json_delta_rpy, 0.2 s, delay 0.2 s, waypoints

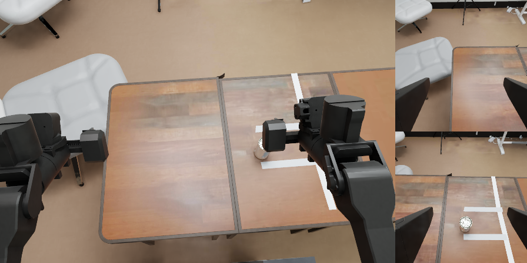R 348 -249 391, 76 -1 -65, 0 -100 1, 86. L 351 248 398, 77 -1 -63, -2 -100 0, 85. Camera 74 -11 945, 43 -3 -90, -7 -100 -1

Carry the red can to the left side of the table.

{"right": {"position": {"x": -6.1, "y": -2.1, "z": -53.9}}}
